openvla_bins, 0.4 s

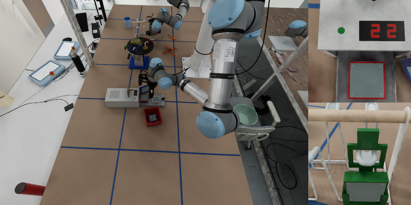R -19 -701 1605, -15 -18 97, 98 -16 12, 86. L -31 -64 1180, -15 55 82, -1 -83 55, 71. Camera 1048, 1 -55 -83

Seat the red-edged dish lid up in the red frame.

128 128 128 128 128 128 251 116 133 136 128 128 128 207
